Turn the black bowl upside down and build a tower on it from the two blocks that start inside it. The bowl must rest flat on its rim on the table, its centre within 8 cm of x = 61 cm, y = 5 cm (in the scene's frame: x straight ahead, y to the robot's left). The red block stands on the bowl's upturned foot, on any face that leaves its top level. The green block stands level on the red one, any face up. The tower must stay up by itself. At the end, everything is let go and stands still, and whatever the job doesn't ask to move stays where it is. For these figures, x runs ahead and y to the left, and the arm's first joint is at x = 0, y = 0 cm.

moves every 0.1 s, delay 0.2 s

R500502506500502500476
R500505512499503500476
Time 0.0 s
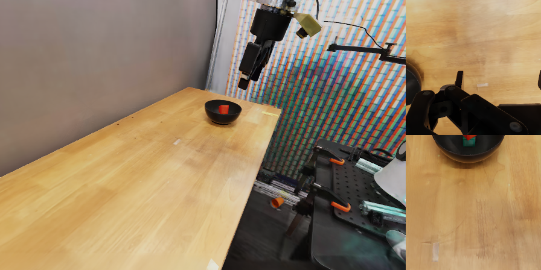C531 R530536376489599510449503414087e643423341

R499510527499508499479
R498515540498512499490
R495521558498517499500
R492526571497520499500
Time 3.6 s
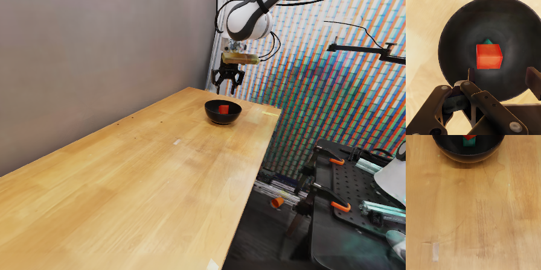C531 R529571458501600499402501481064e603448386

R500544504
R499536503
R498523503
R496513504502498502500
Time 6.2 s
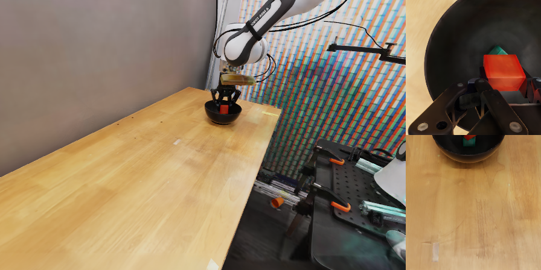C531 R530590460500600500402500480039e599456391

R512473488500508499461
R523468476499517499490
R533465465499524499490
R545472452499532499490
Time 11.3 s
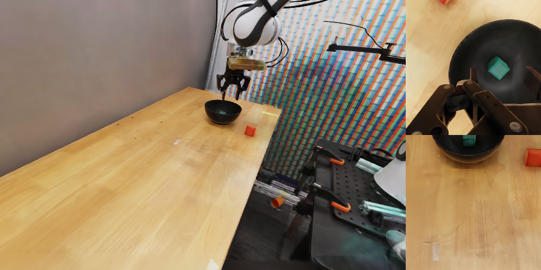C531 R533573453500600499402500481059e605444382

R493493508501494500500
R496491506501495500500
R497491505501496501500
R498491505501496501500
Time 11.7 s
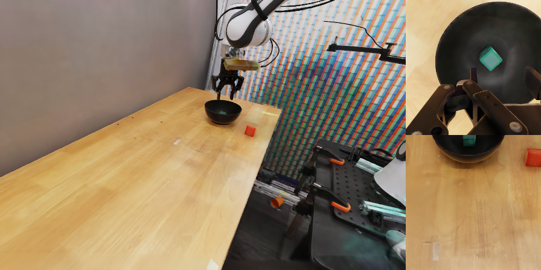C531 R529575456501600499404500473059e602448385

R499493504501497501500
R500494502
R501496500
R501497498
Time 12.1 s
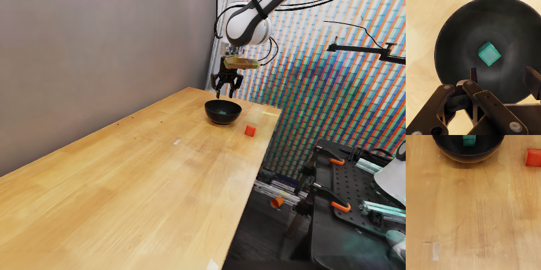C531 R528574458500600500405500470059e603448386

R501498497
R501498498
R502498498
R502499498
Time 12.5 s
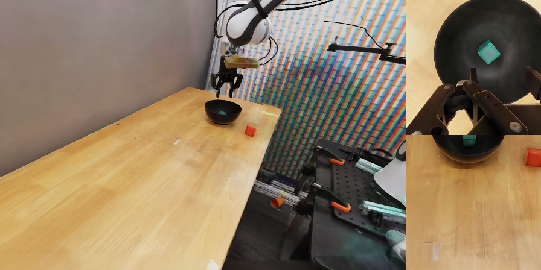C531 R528573458500600500405500469059e603448386

R502499498
R502500498
R502501498
R502501499
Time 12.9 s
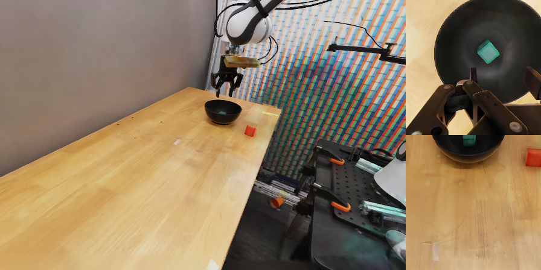C531 R528573458500600500405500469059e603448386

hold
hold
hold
hold
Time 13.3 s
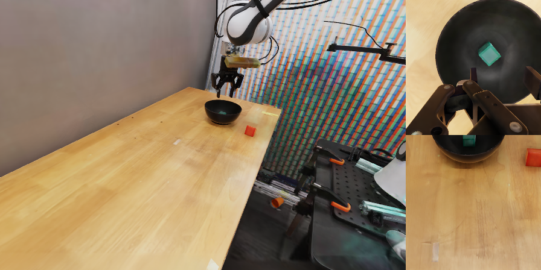C531 R529573457500600499405500469059e603447386

hold
R499502501500496500500
R499505501500492500500
R499511501500482500500
R499517502500474500500
R498524502500466500500
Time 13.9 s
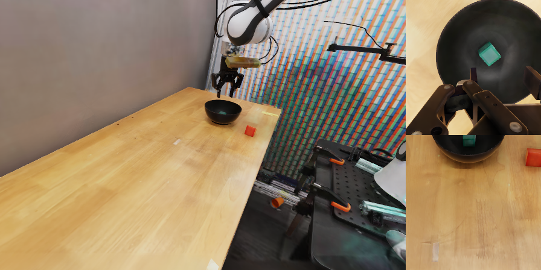C531 R529573457500600500406500465059e603447386

R496530504500461501500
R495535505500460502500
R494538506500461502500
R493541506500469502500
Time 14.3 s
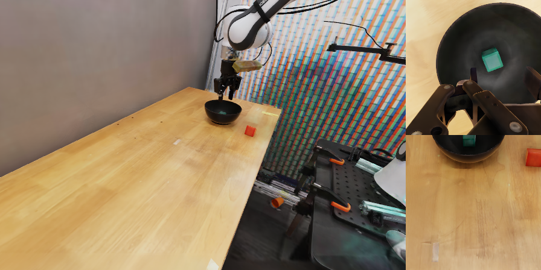C531 R530576456502600500420501440059e604448388

R493542505500476502500
R491539505500485502500
R490536506500491502500
R490527507500496502500
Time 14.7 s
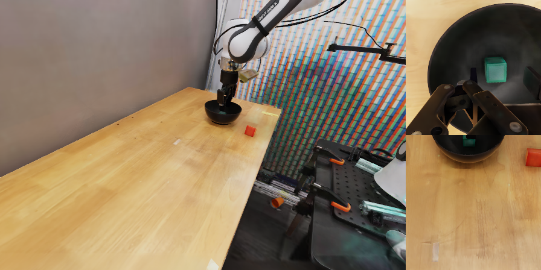C531 R531588456502600500447501415059e603453392

R489520508500498502500
R489513508
R490509508
R490507508
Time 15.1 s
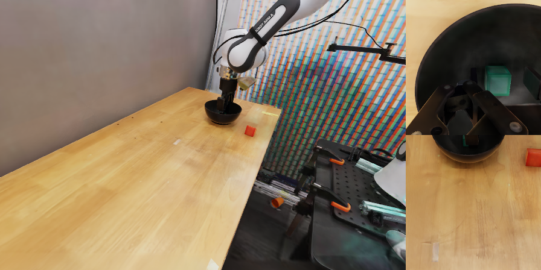C531 R531594456502600499451501413059e601457395

R490507508
R491507507
R491508507
R492508506
R494506505
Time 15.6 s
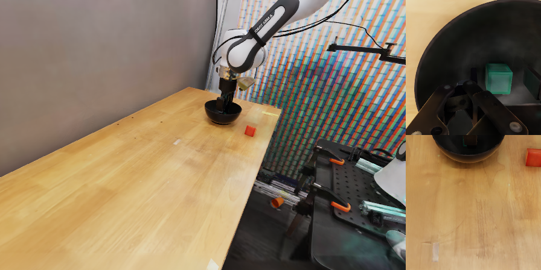C531 R530594456502600500451501413059e601457395

R497504503
R499501501
R500498500
R500497499
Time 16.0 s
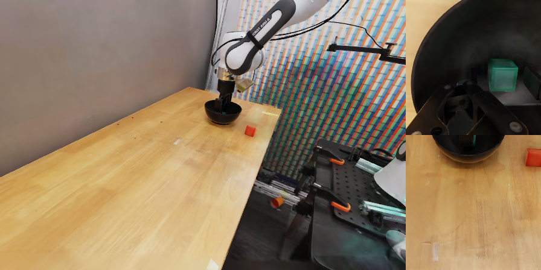C531 R528597458500600500452500412059e600460397

R501498499
R502498498
R502498498
R502498498
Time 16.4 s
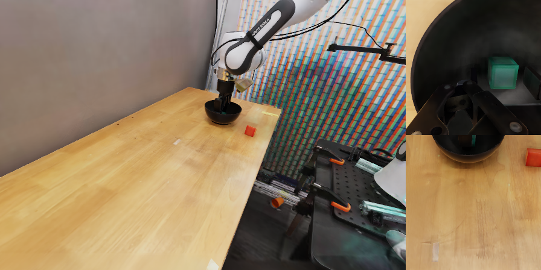C531 R528597458500600500452500412059e600460397

R502498498
R502498498
R502498498
R502498498500500500460
R502498498500500500460
R502498498500500500460
R502498498500500500460
R502494499500500500464
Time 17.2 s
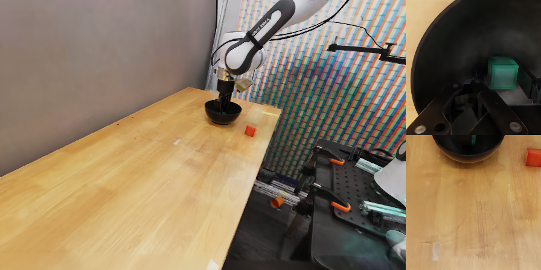C531 R528596458500600500452500412041e600460397

R501491499500500500472
R502480499500500500472
R504471499500500500472
R514460496
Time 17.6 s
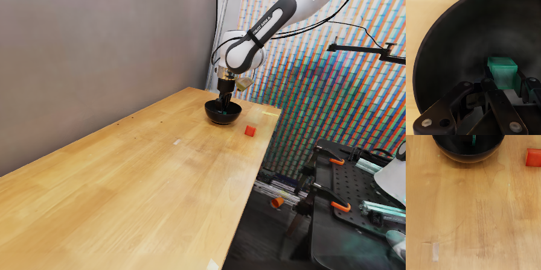C531 R528595458500600500452500412028e600459396

R524453493
R542456488498502499490
R555462483498503499490
R566482478498504499490
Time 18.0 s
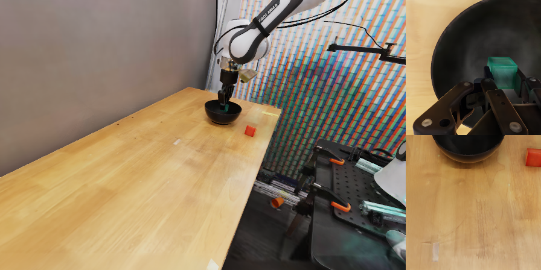C531 R531584458500600502452501412028e605452393

R570499475497504500490
R561520477498503502490
R552534482499503502490
R535542488500503502490
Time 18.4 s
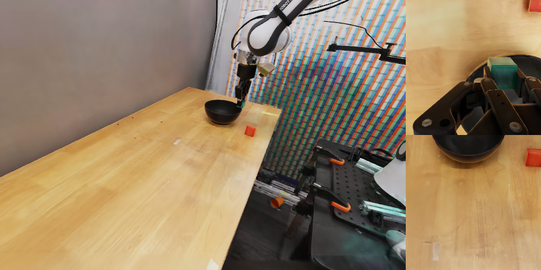C531 R547578455502600501450502413028e613442387

R521545493500502502490
R508540499
R500535504
R497526508
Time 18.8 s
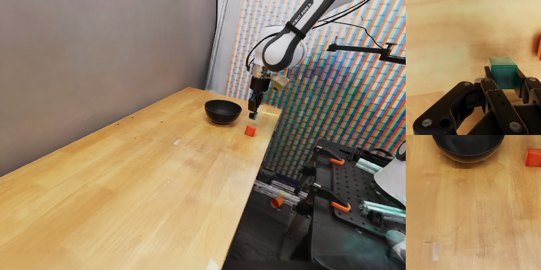C531 R562589449502600500448501415028e616441388

R495519510
R495512511
R494508512
R494506512
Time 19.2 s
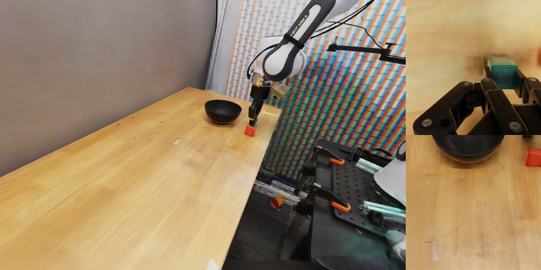C531 R563596447501600499448499415028e614444391

R494506512
R495506512
R495506512
R495506510
R496505507
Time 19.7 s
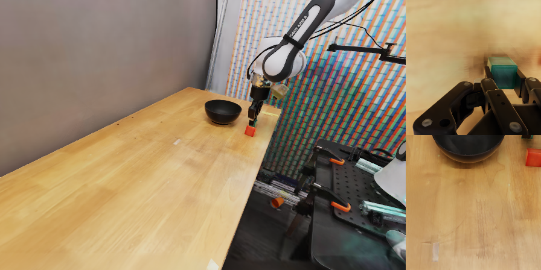C531 R563597447501600499448500415028e614445391

R496504503
R498502501
R499502499
R500502499
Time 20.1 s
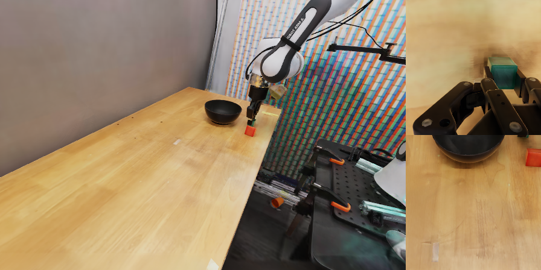C531 R562598450500600500448500415028e613446393

R500502499
R500502499
R500502499
R500502499
R500502499
R500502499
R500502499
R500501499499501500520
R500501499499501500520
R500497499499501500520
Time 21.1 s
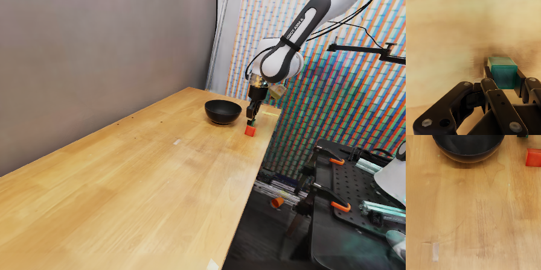C531 R562598450500600500448501415028e613446393

R500490499500500500513
R499475501
R499461501
R496447505499500501500
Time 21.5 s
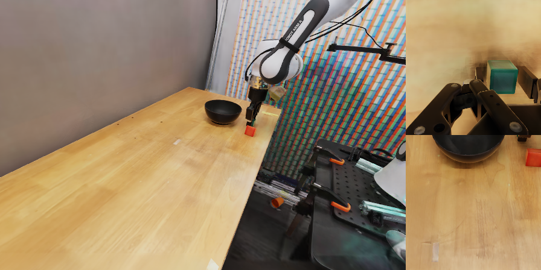C531 R562599450501600500447500415048e613447393

R493436508497500501500
R484435518494500503500
R478439527492499504500
R470453540490499505500
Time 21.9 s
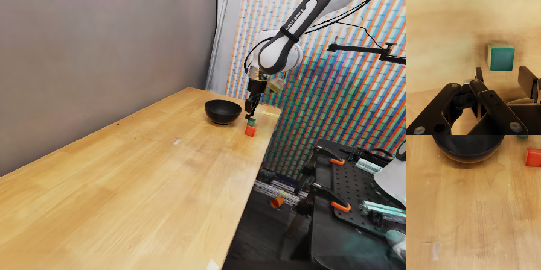C531 R560592452500600500447500415048e614444391

R464465549489499506500
R462478550489500506500
R462489548489500506500
R469495538491500505500
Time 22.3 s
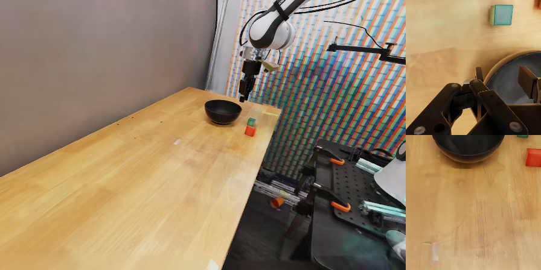C531 R552577462496600493447491415048e616443391

R476495529493499504500
R485493517495499503500
R491490509496499502500
R496487504497500502500
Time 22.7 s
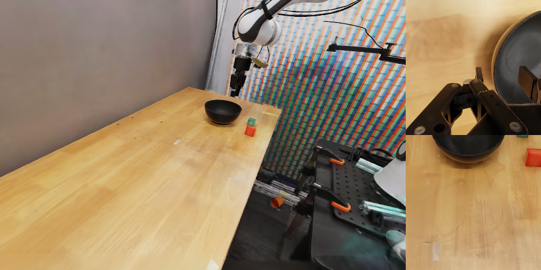C531 R542577475491598485448482417048e613454401

R499486501
R501485500
R502485499
R502487500
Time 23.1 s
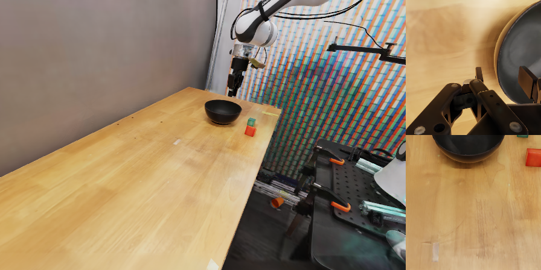C531 R540577477490598484448481417048e612457403

R502490499
R502493498
R502496497
R501498497
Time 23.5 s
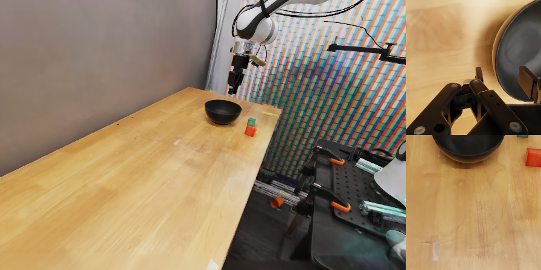C531 R540575478489598482448479417048e614457404

R502500497
R502501497
R502501497
R502501498
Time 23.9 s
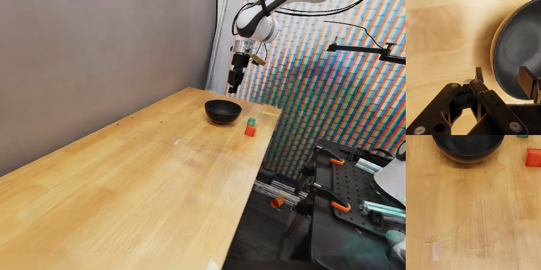C531 R540574477489598482449478417048e614457404

hold
hold
hold
hold
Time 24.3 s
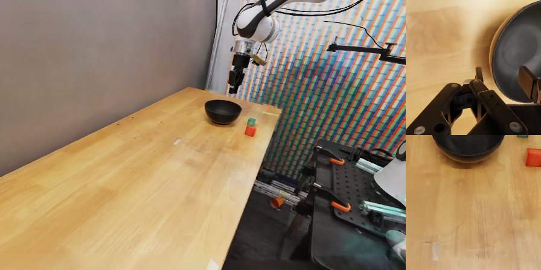C531 R541574476489598481449478417048e614456403

R499501502
R499501502
R499501502
R500501502
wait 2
